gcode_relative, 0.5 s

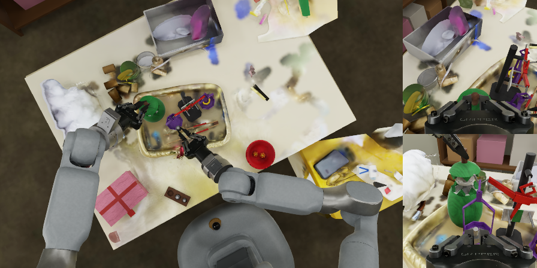R 581 -82 115, 82 22 -53, 26 -97 0, 9. L 696 -30 199, 26 -59 -76, -91 -41 1, 13. Camera 469 -108 1263, 5 -3 -100, -47 -88 0

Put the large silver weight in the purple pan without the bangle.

T1 G91 G1 X-0.6 Y0.1 Z-0.4 A0.0 B0.0 C0.0 S0.0
T2 G91 G1 X0.1 Y1.2 Z-4.3 A0.0 B-0.4 C3.2 S0.0
